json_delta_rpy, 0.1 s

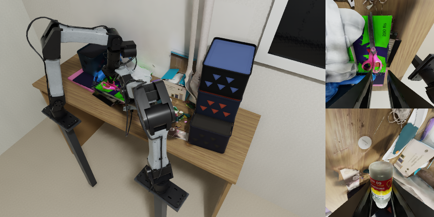R 256 -85 90, 63 -14 -77, 72 47 51, 35. L 267 189 123, -3 21 -98, -99 -13 0, 31. Camera -321 -546 869, 56 40 -73, 59 -81 1

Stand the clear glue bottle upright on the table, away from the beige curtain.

{"right": {"position": {"x": -16.4, "y": 4.7, "z": -0.8}, "rotation": {"roll": -6.7, "pitch": -2.4, "yaw": 3.7}, "grip": 0.23}, "left": {"grip": 0.33}}
